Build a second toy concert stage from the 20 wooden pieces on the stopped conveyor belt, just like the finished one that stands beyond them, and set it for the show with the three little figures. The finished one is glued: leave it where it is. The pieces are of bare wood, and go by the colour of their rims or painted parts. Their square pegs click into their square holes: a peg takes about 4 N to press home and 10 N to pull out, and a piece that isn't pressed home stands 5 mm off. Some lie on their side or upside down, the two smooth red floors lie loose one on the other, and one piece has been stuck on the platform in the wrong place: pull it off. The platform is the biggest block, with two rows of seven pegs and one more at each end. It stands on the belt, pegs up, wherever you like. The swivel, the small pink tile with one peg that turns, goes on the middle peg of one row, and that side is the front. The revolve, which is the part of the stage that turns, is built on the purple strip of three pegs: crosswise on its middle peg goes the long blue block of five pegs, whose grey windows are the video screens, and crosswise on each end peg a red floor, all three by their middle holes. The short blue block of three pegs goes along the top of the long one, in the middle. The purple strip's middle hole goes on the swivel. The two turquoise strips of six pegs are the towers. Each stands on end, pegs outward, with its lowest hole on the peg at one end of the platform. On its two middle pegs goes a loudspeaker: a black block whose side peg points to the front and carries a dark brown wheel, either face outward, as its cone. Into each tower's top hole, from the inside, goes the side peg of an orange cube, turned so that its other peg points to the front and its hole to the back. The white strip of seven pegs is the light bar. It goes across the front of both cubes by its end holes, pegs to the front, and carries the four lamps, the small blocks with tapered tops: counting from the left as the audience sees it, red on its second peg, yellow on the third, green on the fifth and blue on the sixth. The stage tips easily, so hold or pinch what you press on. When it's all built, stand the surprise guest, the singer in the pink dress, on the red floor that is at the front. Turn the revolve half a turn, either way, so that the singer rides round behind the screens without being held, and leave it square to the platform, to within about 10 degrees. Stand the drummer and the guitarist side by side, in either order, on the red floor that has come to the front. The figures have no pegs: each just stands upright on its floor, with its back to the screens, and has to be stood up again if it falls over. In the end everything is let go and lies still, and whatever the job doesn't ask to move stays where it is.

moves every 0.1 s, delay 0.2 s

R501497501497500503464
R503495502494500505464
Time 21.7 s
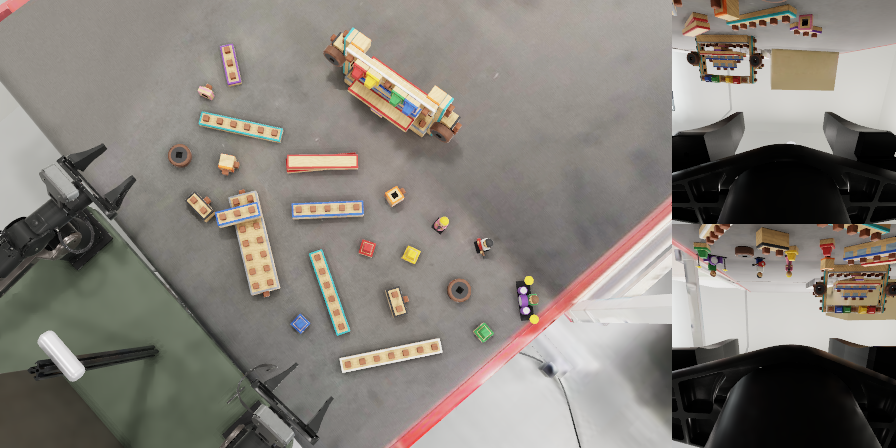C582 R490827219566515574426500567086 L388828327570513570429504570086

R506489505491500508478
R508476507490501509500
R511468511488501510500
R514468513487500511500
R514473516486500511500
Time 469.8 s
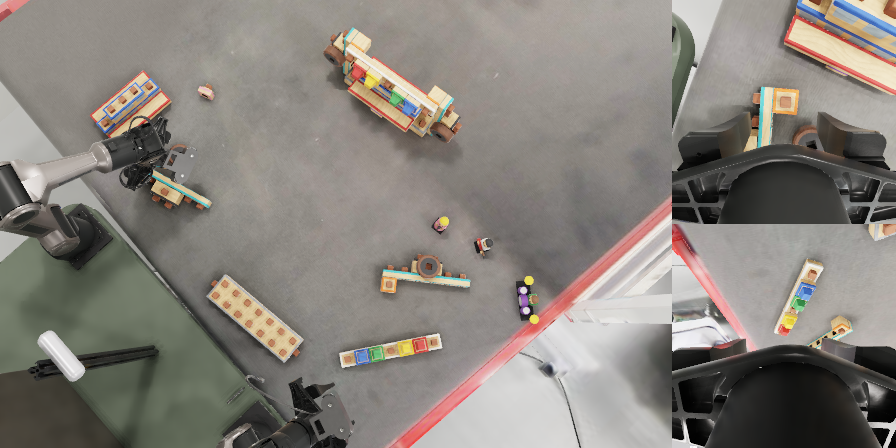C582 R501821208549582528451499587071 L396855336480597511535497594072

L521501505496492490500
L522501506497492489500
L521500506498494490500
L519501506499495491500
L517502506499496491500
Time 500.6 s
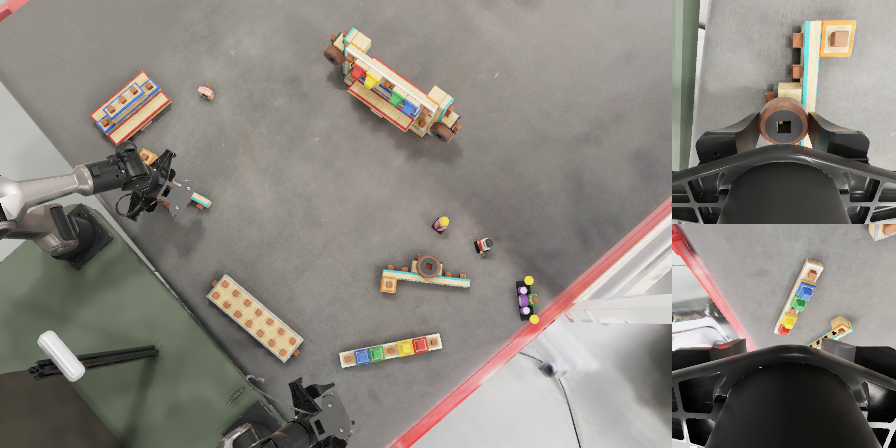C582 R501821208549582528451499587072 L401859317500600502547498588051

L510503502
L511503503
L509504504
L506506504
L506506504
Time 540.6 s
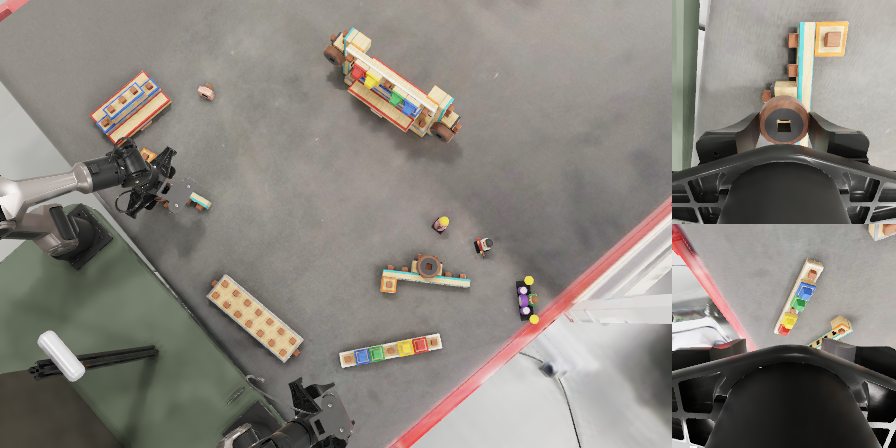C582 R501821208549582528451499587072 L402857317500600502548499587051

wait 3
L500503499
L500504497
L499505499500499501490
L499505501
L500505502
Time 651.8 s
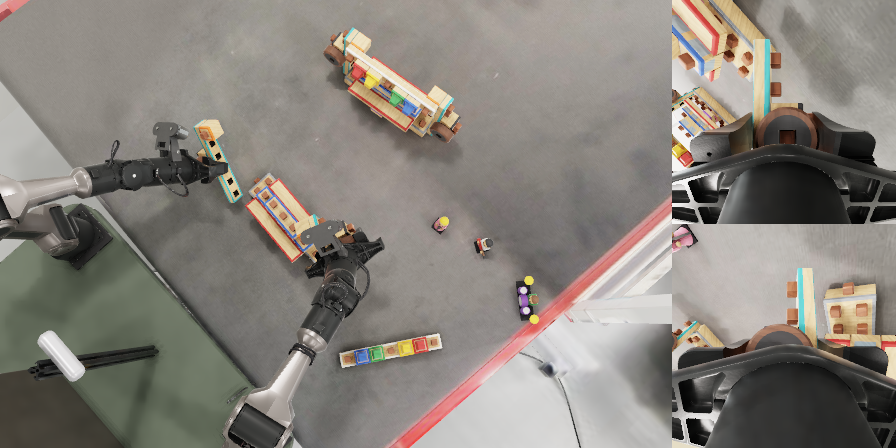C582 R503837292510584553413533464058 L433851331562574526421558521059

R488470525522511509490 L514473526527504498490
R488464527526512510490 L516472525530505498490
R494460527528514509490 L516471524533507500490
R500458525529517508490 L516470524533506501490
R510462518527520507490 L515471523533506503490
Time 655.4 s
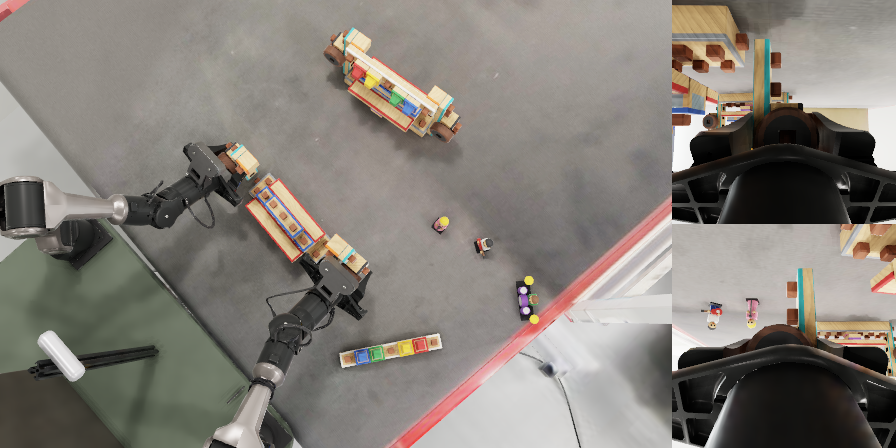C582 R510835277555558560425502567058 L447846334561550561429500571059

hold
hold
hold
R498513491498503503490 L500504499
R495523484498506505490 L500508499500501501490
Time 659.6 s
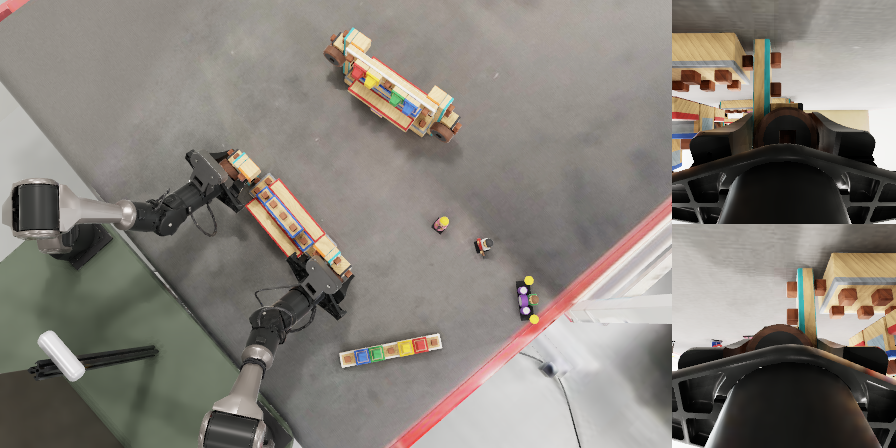C582 R502852276557562554431500573058 L447851332561549562430498571059

R497501504 L507499496
R497501503 L506499497
R497500503 L506499497
R497501503 L506499497
R497501503 L506499497
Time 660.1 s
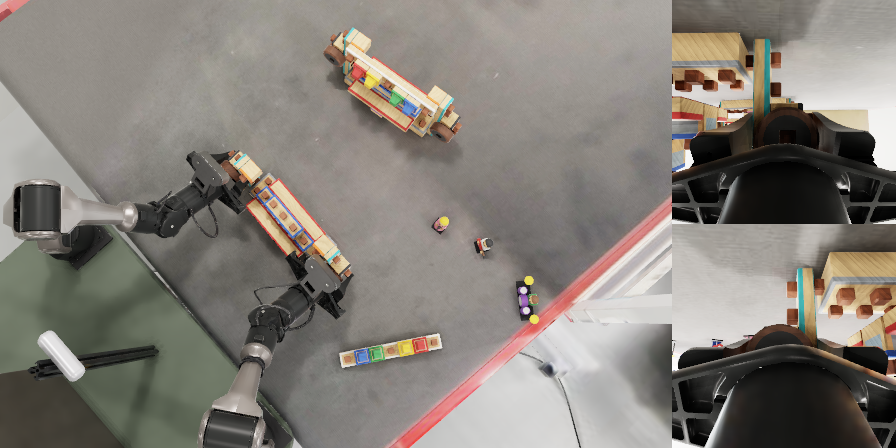C582 R502852277558562553432501573058 L447851332561549562429498570059

R497501503 L506499497
R497501503 L505499497
R497501502 L504499496
R497501502 L504499496
R497501502 L504499496
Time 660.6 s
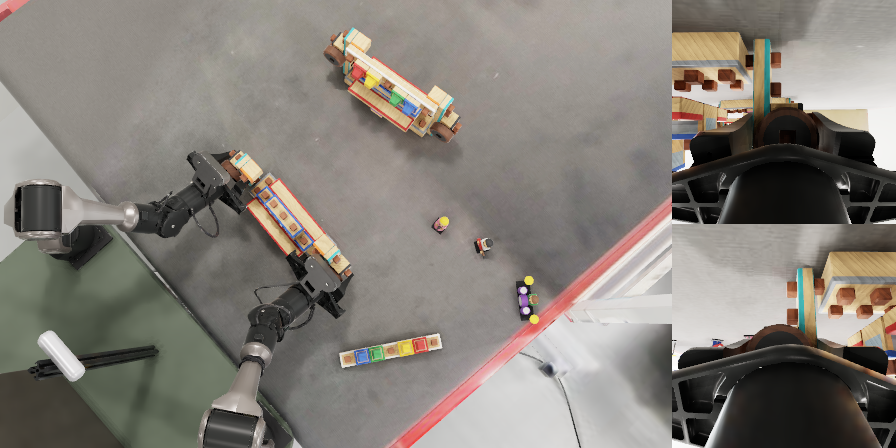C582 R502852277558562553432501573058 L448851332560549563429498570059

R497501502 L504499496
R497501502 L503499496
R497501502 L503499497
R498501500 L502499499497501499490
R500501499500498501490 L502499501497501499490
R498501499 L501499498497502499490
R496501499 L500500494
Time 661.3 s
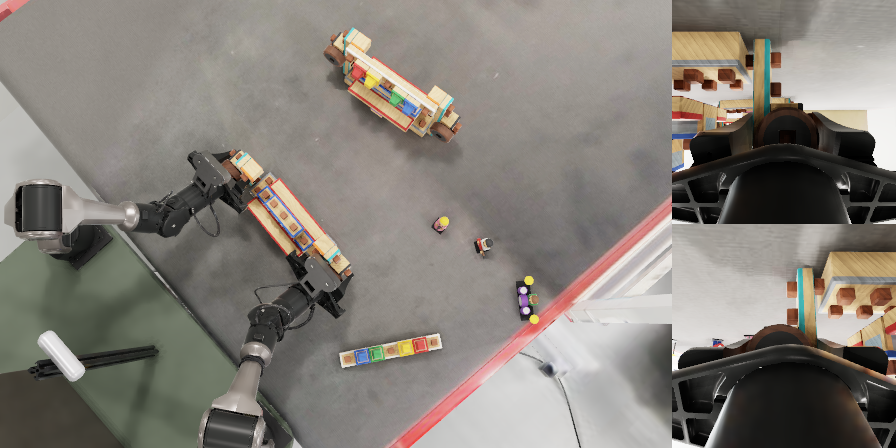C582 R502852277558562552432501573058 L448851332560550563428499570059

R495501498 L499500493
R495501497 L498499493
R494501497 L498500492
R493501496 L498500491
R492501496 L497500490
R491502496 L497500489
R494502499 L499500492498501500490
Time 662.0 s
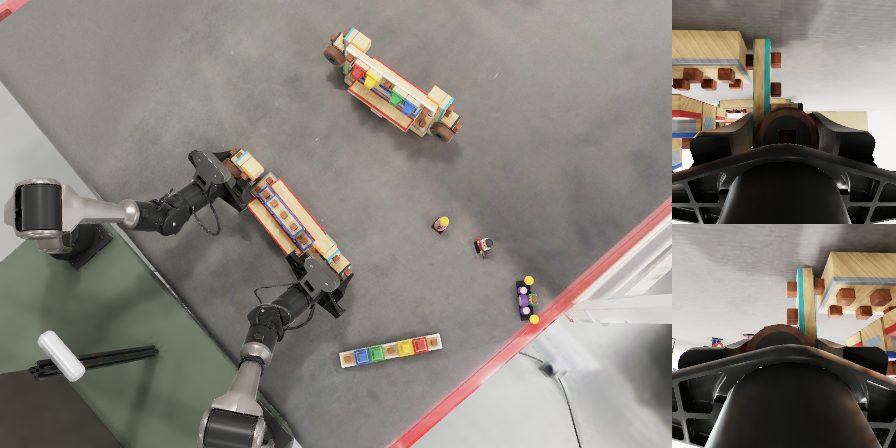C582 R502852277558562553432502573058 L448851332561550562429499570059

R496502501501499503490 L502500495
R496502501501499503490 L502500495
R497502502501499503490 L503500496
R498502504500499503490 L504500496
R497501504500499503490 L504500496
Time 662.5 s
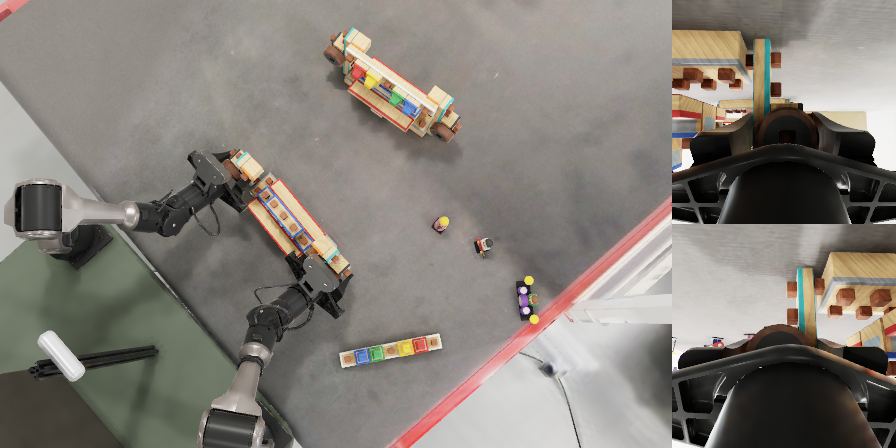C582 R501852277559562553432502573058 L448851332560550563428499570059

R497501503500499503490 L504500496
R497502503501499503490 L503500496
R497502503501499503490 L503500495
R496501503501499503490 L503500495
R496501503501499503490 L503500495
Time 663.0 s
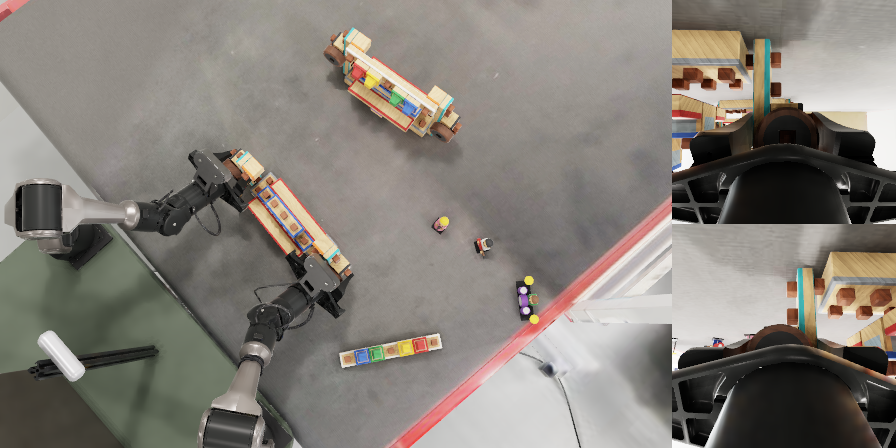C582 R502852277559562552433502574058 L448851333560550562428499570059

R496501503 L503500496
R496501503 L503500496
R497501501 L502499497
R498501499 L502499498499503499490
R496501499 L503499498499503499490
R494501498 L504500498
R493501498 L504499498
R492501497 L505499498
R491501496 L506499499
R490501496 L506499499
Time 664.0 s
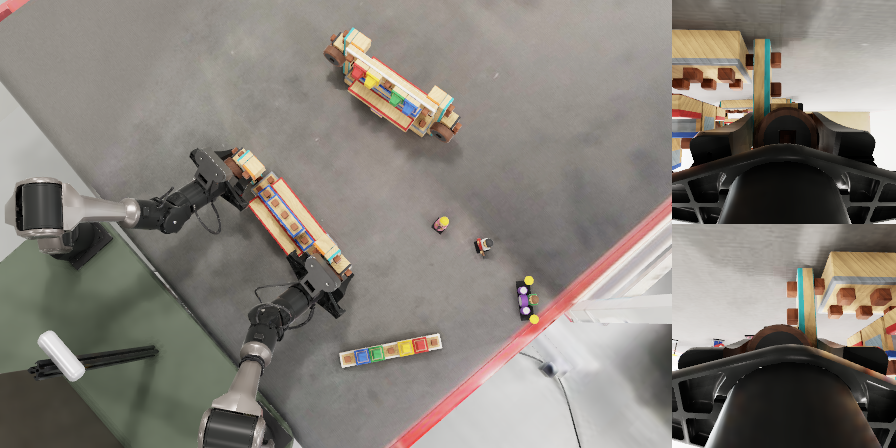C582 R502852277558562552433501574058 L449851333561550561429500571059

R489501496 L506499498
R489501496 L506499498
R491501499 L504499495
R493502502 L501499491
R495501504 L500499489
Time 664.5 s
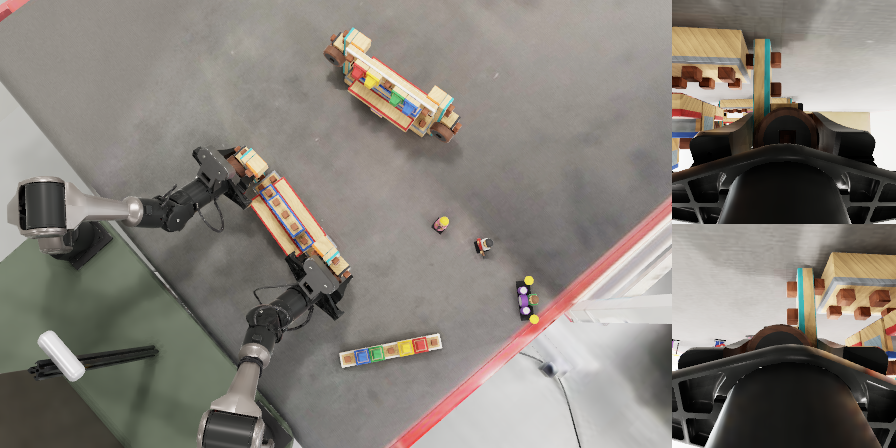C582 R501852276559562552433501574058 L451851334561550562429500570059

R496501505 L499499488
R497501506 L498500487
R497501506 L498500487
R497501506 L499500488
R496501505 L499499489499503499490
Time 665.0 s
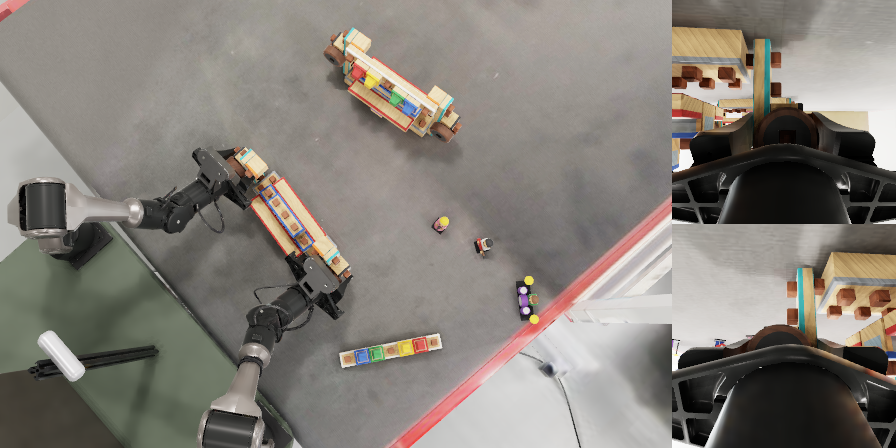C582 R501852276559562552433502574058 L450851333560549563428499570059

R495501505 L499500489498503500490
R495501504 L500500489498503500490
R495501504 L500500489499503500490
R495501504 L500500489499503500490
R495501504 L500499489499503500490
R498500502501499501490 L499498494499504500490
R500498500 L498497497499504500490
R502498499 L498496499498504500490
R503497497 L497496502498503499490
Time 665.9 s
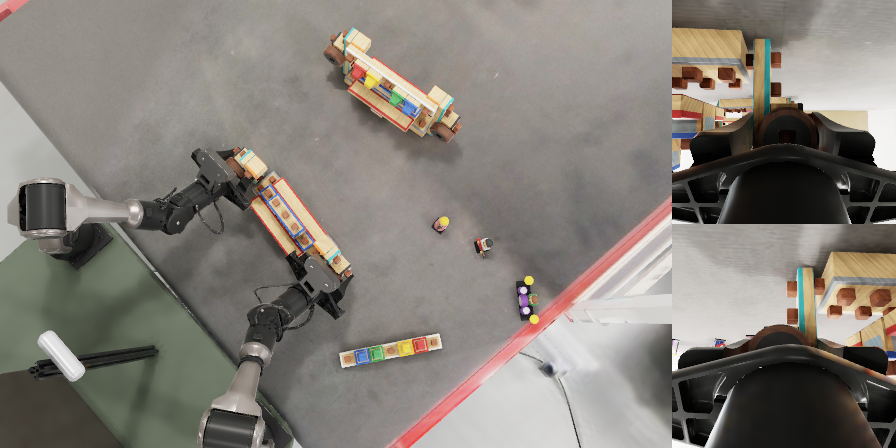C582 R502852276559562552433502574058 L450851333561549562429499570059

R503497497501500501490 L497496502
R504495495 L495494503
R506494493 L493493504
R506493492 L492492505
R505493493 L492492505
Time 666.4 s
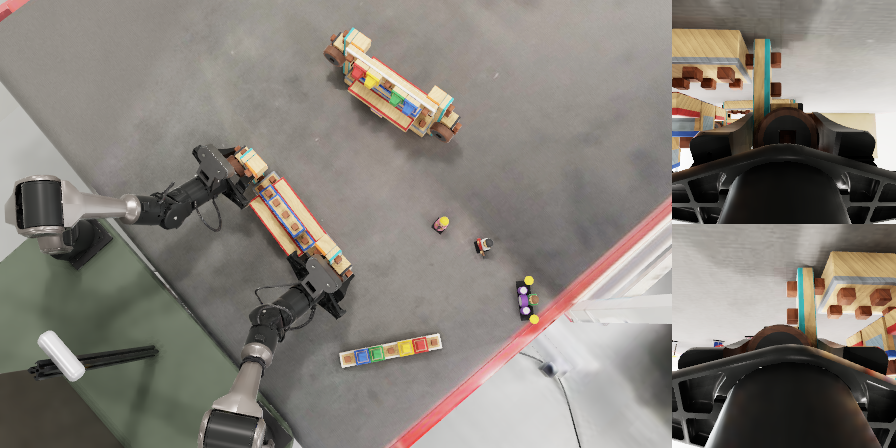C582 R502852276557563552432500574058 L450851334563551559432500573059

R504493494 L493493505
R504494494 L493495505
R504493494 L493496504
R504493494 L493496504
R504494494 L493496504
R505494496 L494497504
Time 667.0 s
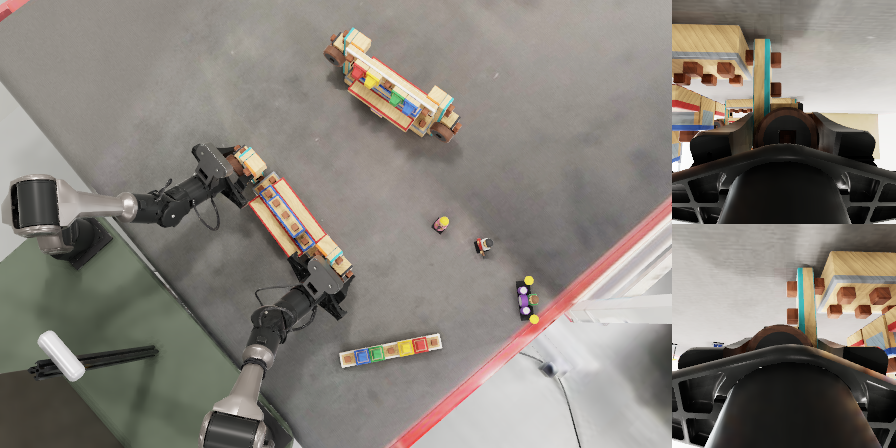C582 R502852276556564553432499573058 L450849334564551558432502574059

R505497496 L495499504
R504499496 L496500504
R503501497 L496501504
R503501498 L498500503
R502500498 L499499503
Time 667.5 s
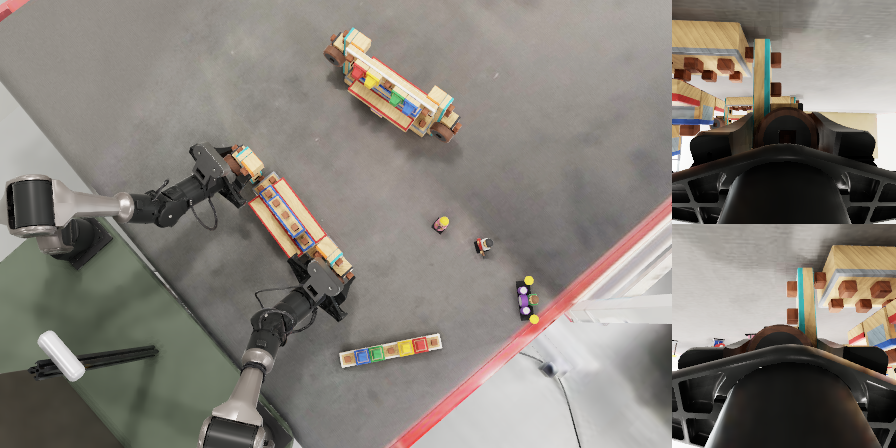C582 R502850275556563553432499573058 L449849334564551558432502573059

R502500499 L499499502
L500499502
hold
hold
hold
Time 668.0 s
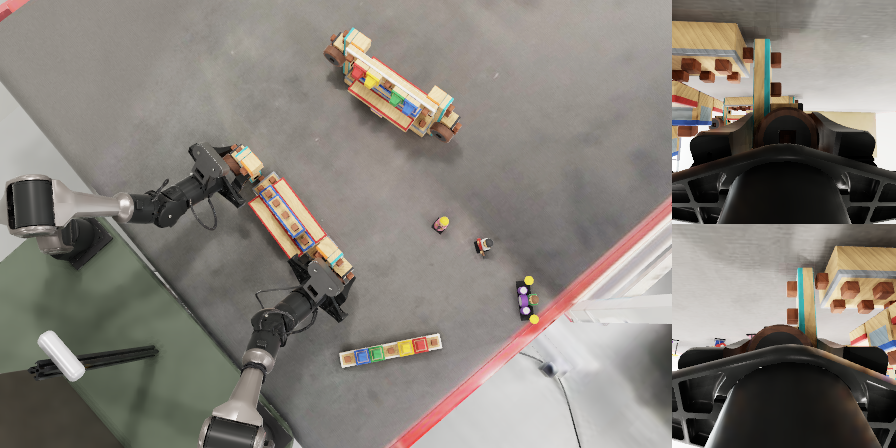C582 R503850275557563553432500573058 L449849334564550558432501573059

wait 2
R500502499 L500502500501500501490
R500504498500501499490 L499504499502500501490
R499505499 L500505498
R498507501 L500508497
R496507503 L502509496
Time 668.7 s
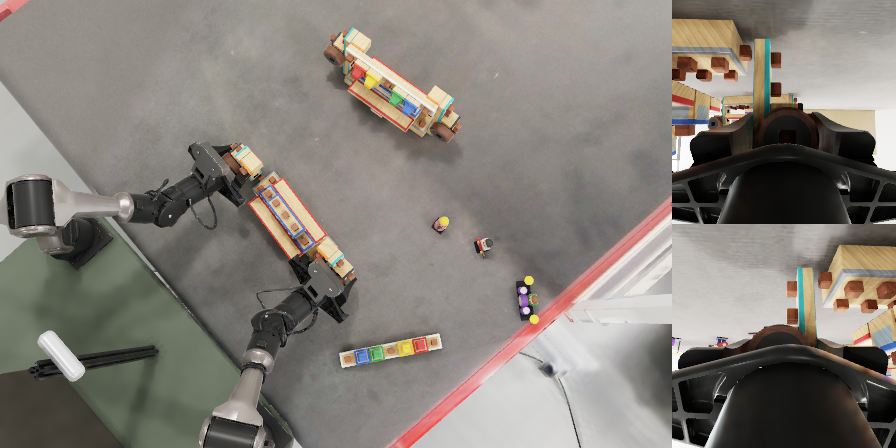C582 R504850274559562552433500574058 L448848335563549560431500573059

R495507503 L503509495
R495505504 L503507494
R495504504 L503504494
R495503504 L503503495
R495502504 L503503496
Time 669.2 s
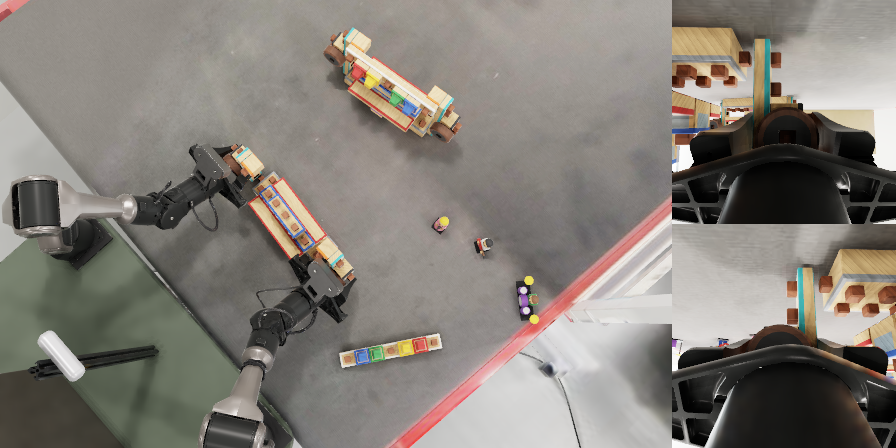C582 R503852275559562552433501574058 L449850334563549560432499573059

R495501505 L503503496
R495501505 L504503495
R495501506 L505502495
R495501506 L505501495
R496501506 L506500496
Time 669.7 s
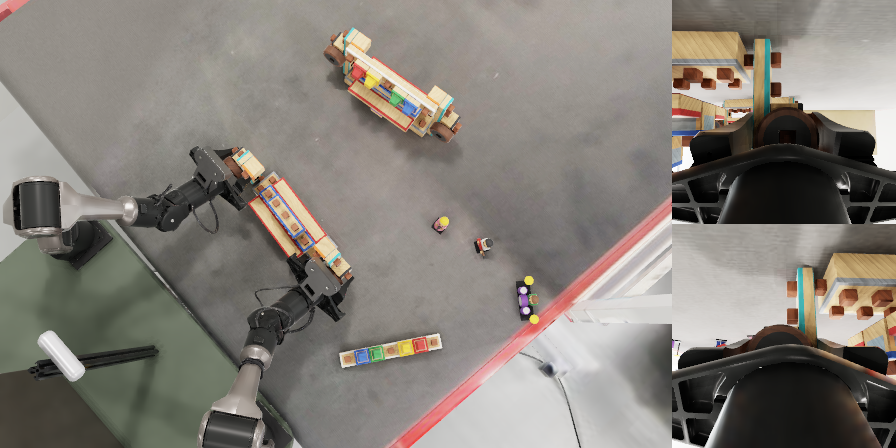C582 R502852275559562552433501574058 L449851333563550560432499573059

R496501506 L506500496
R496501506 L506501496
R496500505 L505501496
R497501504 L505501496
R497501504 L505500496
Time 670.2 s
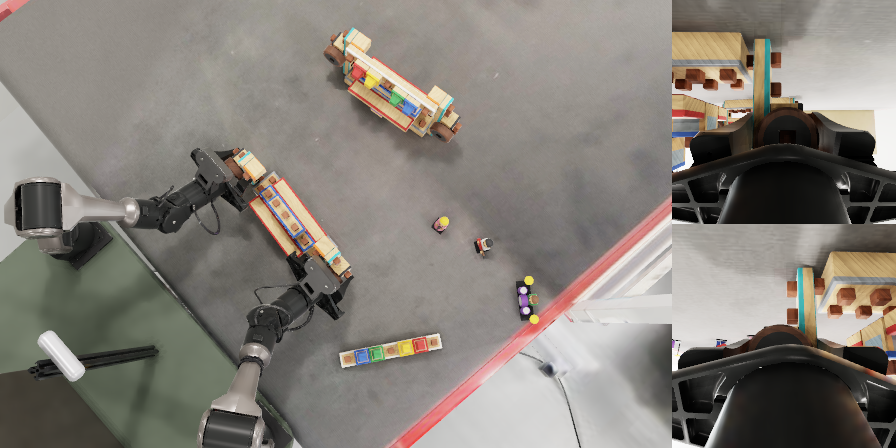C582 R502852276559562552434501575058 L450851333562549560431498572059

R497501504 L505500496
R496501504 L505501496
R497500504 L505501496
R497501504 L504500496
R497501503 L503500496
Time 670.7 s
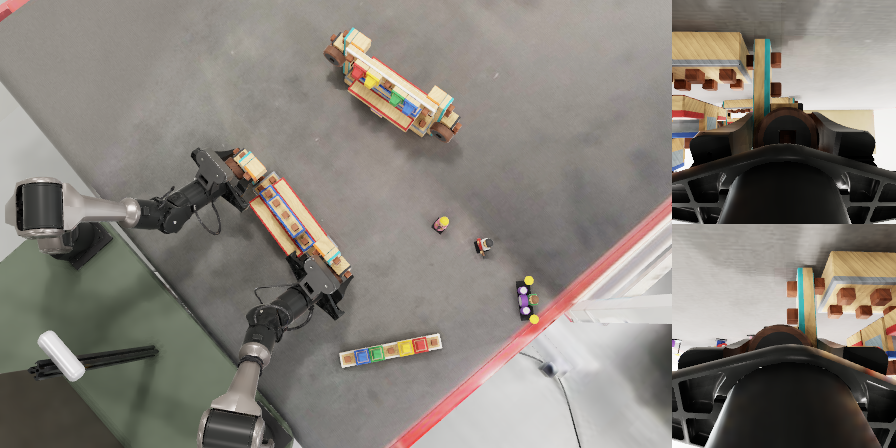C582 R502852276560562551434501575058 L450851333562549561431498572059

R497501503 L503500496
R497501503 L503500496
R497501502 L503500496
R497501502 L502500496
R499500500501500503490 L501499500499502499490
R501499498500500503490 L500498502499503499490
R503499496499501504490 L499498505499503499490
R503499496499501503490 L498498504
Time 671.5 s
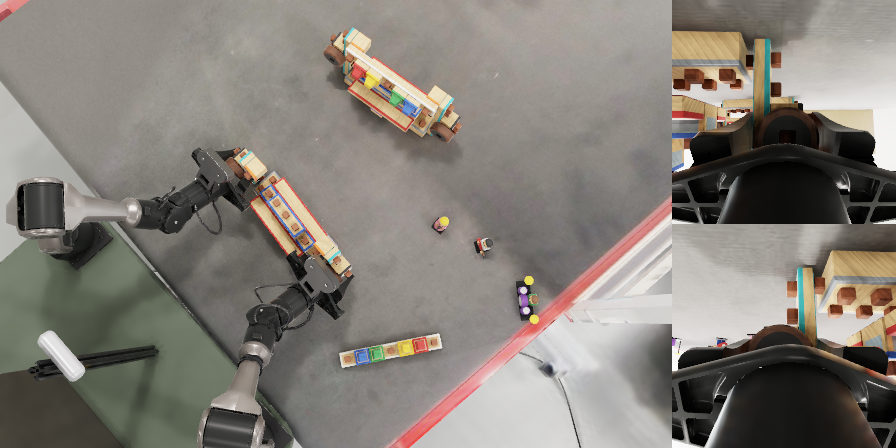C582 R502852276560562551434501575058 L450851333563549561431499572059

R502498494 L496497505
R502496491 L494496507
R500497491 L495497507
R499498492 L495497508
R500498493 L495497507
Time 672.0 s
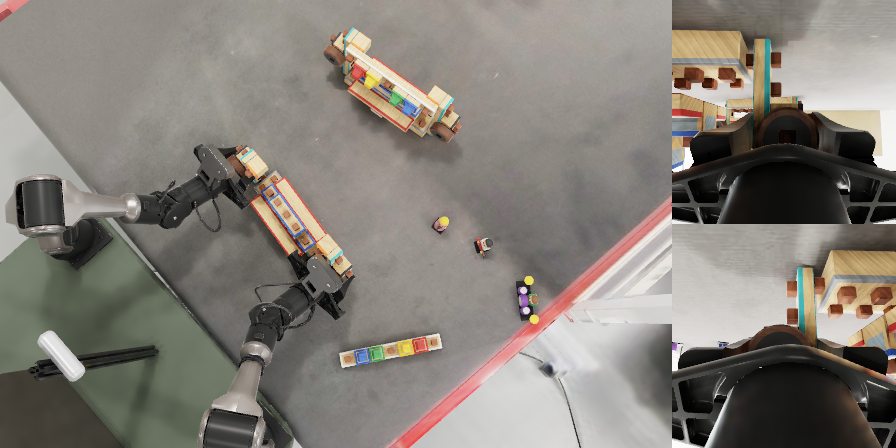C582 R502852276558564550435500576058 L451851334565550558434500575059

R501498493 L495497507
R502498493 L495497507
R502498493 L495497507
R502498493 L494497507
R502498494 L495497506
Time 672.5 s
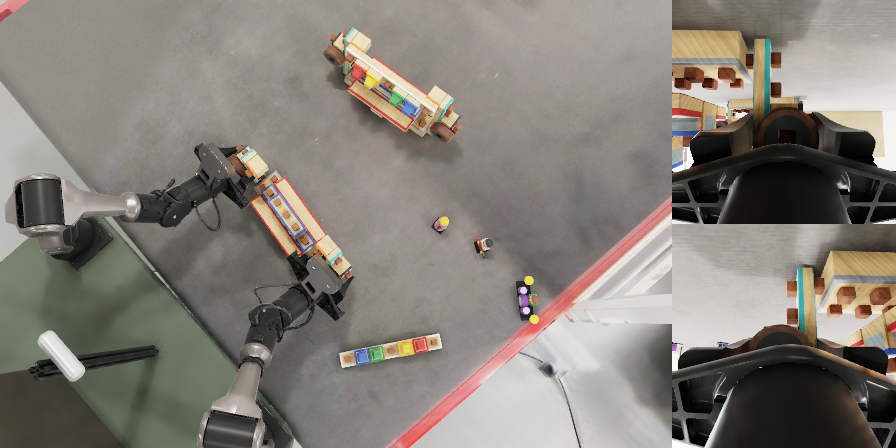C582 R502852275558564551434500575058 L451851334565550557434500575059

R502498496 L496498505
R503498497 L496500504
R503499498 L496502503
R503500498 L497502502
R502501498 L497502501
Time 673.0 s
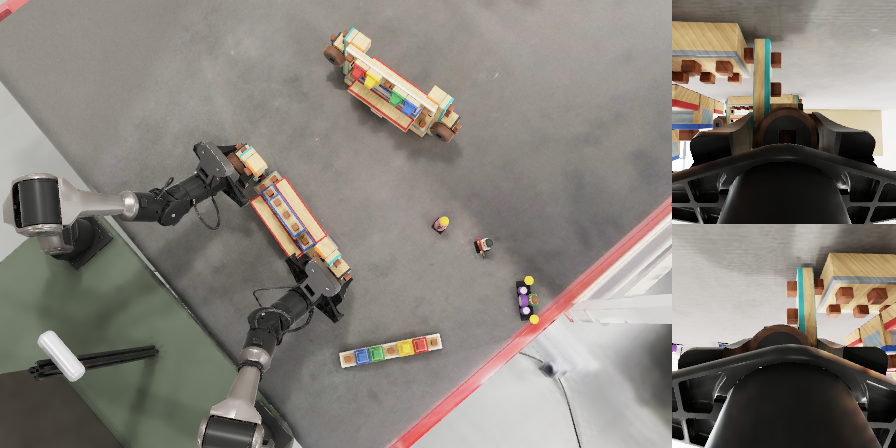C582 R501851275557564551434499575058 L451849335565549558433501575059

R502501498 L498501501
R502501498
R502500499
hold
hold
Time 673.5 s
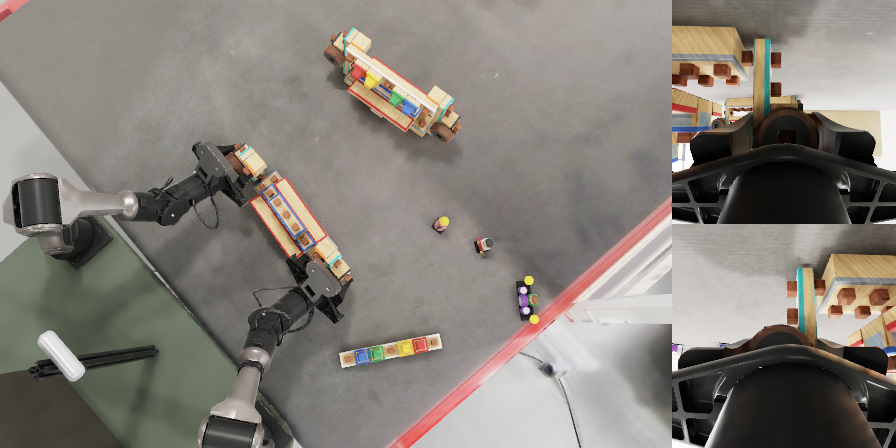C582 R501851274558564551434500575058 L450850335565550558433500575059

hold
R499500499 L503500502501502499490
R498500499500503500490 L505500503501503499490
R498501499 L505501502500503499490
R497501500 L505503499
R497502502 L505505496
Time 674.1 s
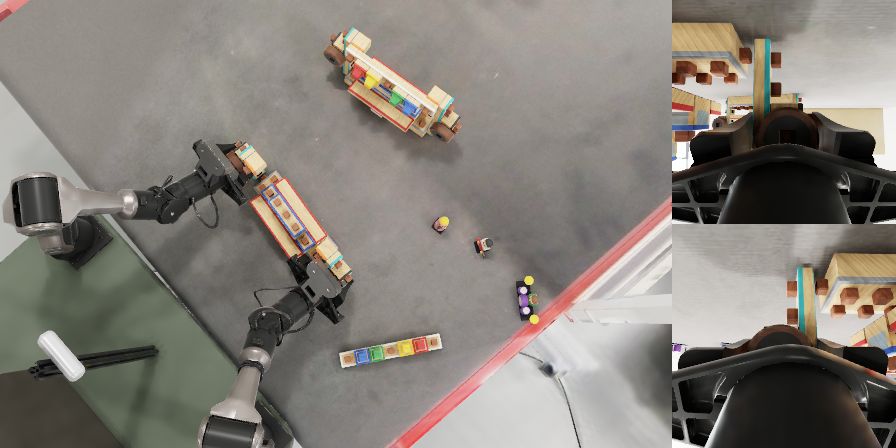C582 R502851273559564549436500577058 L451849336567548557435500576059

R497502504 L504506496
R497502504 L504506497
R497502504 L504504498
R497502504 L504503498
R497503503 L504502498
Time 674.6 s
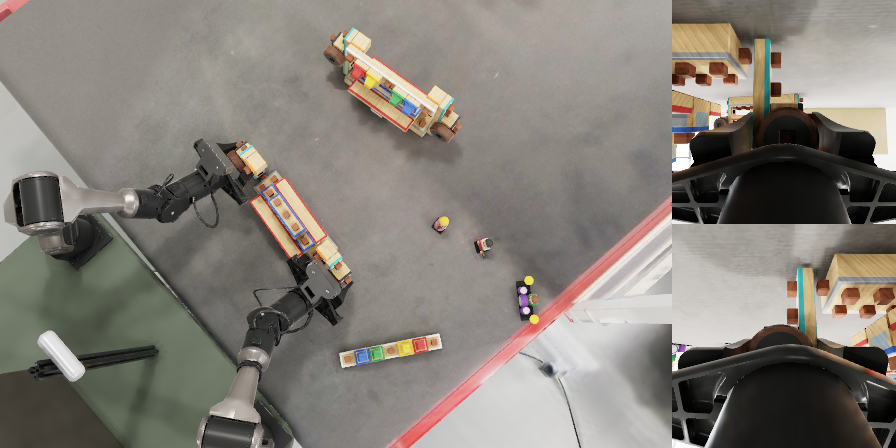C582 R502851273559564549437500577058 L451850336567548557435499576059

R497503504 L504502498
R498501503 L504501498
R499500503 L503500499
L502499499
hold
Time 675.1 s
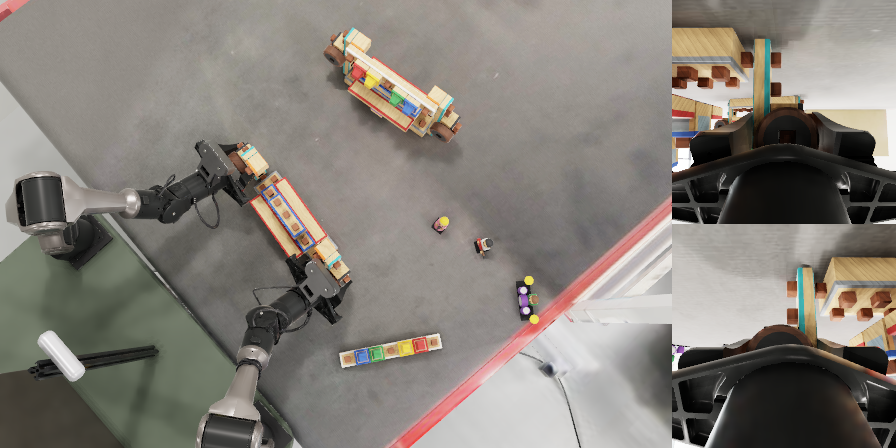C582 R501852274559564549436500577058 L452851335567549556436500576059

hold
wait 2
R499500501 L500501500
L501501499
R499500501 L501501499
R499500501 L501500498
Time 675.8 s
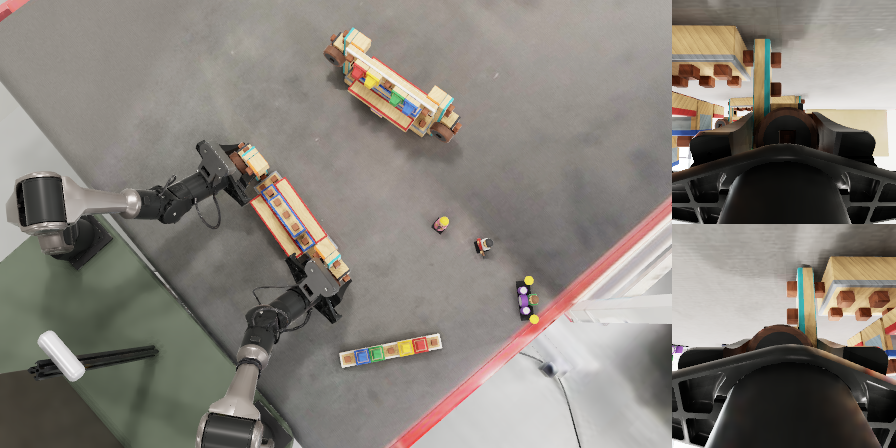C582 R501852274559564549436500577058 L452851335567549556436500576059

R498500502 L502500498
R498500502 L502500498
R498500502 L502499499
R498501502 L502499499
R498500502 L502499499
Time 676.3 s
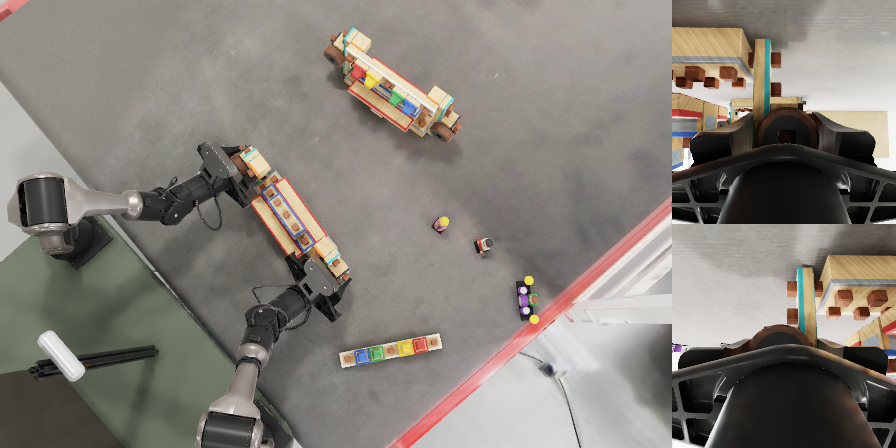C582 R501852275559564549436500577058 L453851334567549556435501576059

R498500501 L502499498
R498500501 L502499498
R498500501 L503499497
L503499498
L502499498
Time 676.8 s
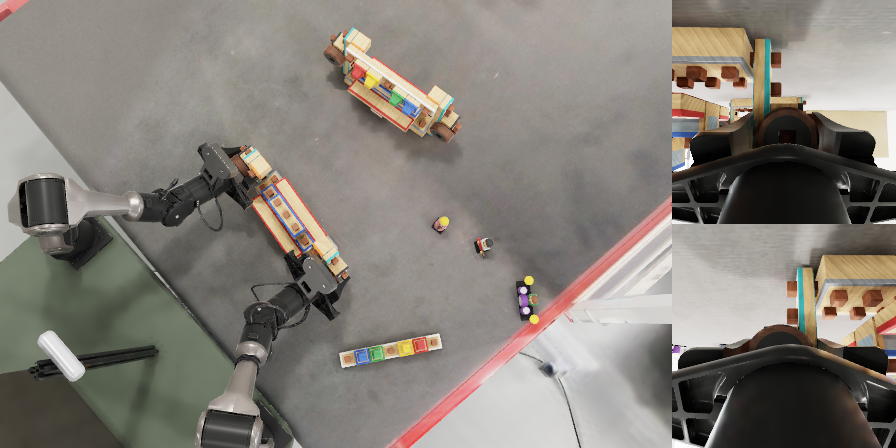C582 R500852276560564549437500577058 L453851334566549557435500576059

L502499498
L502499498
L502499498
L502499498
L502499498
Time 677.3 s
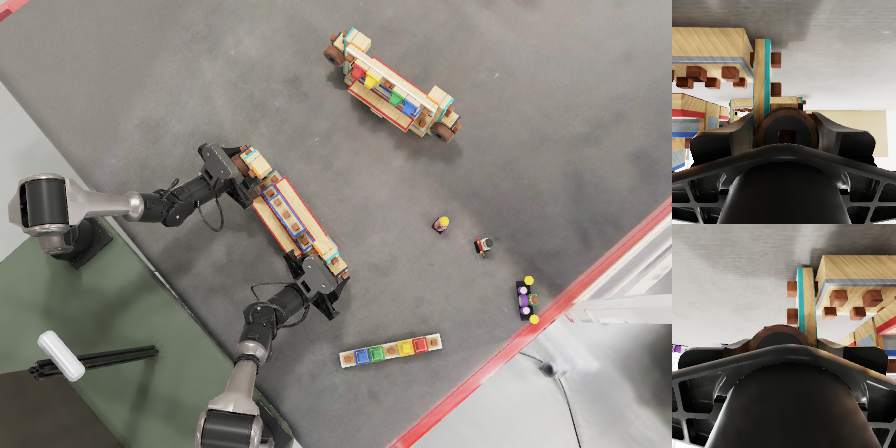C582 R500852276560564549437500578058 L453851334566549557435500576059

L502499498
L502499498
L501499498
L501500499
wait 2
R496500504 L503499495
R493499508501499501490 L506498491500501500490
R490498510501497501490 L507497488
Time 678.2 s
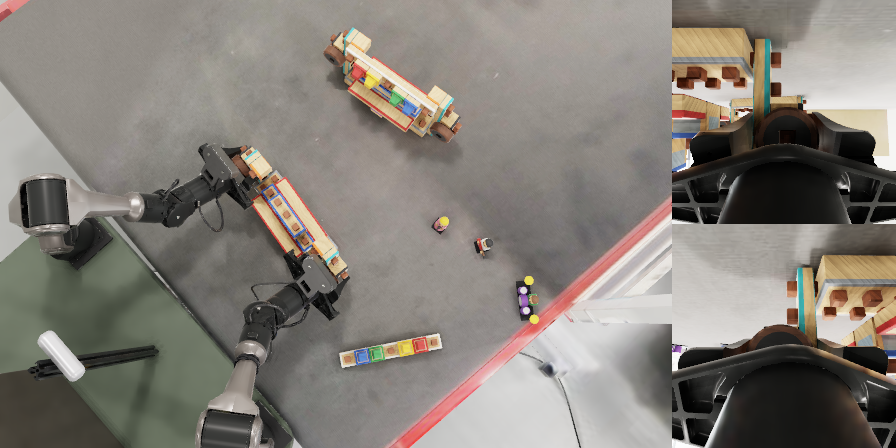C582 R500852276560564548437500578058 L453851334566549557435499576059

R488498512502495502490 L508497486499501499490
R486497514502495503490 L509497484498502499490
R483497517503494504490 L510496483497503499490
R482497517503496504490 L510496486498505499490
R482497516504497504490 L509495489498506499490
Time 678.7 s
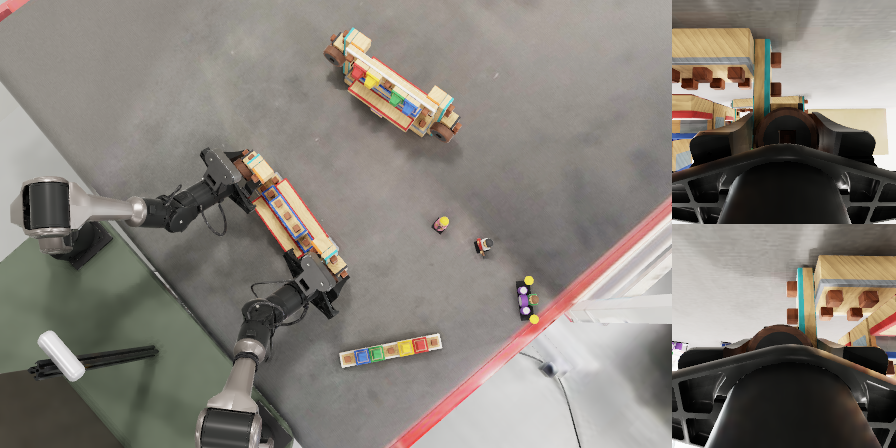C582 R500852276561564547437502578058 L455851331565549558434498575059

R482497516504497504490 L509495489497506498490
R483497516504495504490 L509496488497505498490
R487498512503495504490 L505497492497503498490
R490498510503495503490 L503497495498502498490
R493498508503495503490 L501498497
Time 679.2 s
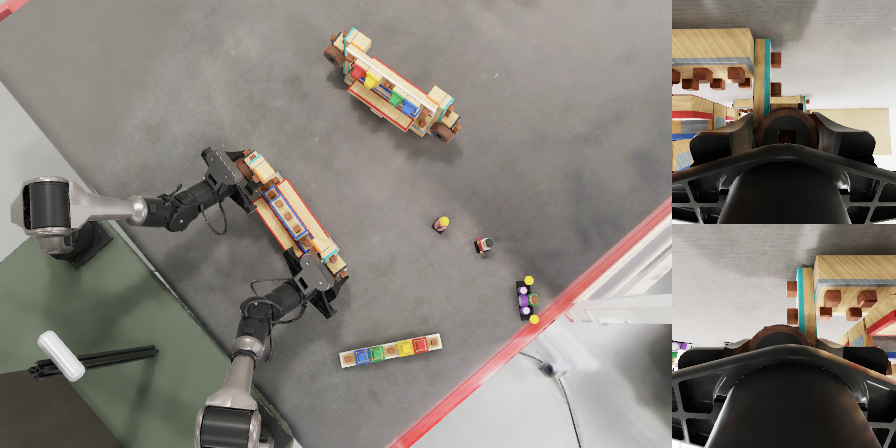C582 R499852276562563545439503579058 L455851332566549557435498576059

R494499507503495503490 L500498499499501499490
R495499505502496503490 L498498501
R497500502502497502490 L497498502499500499490
R498500500502498502490 L495499504
R500500498 L494499506500499500490
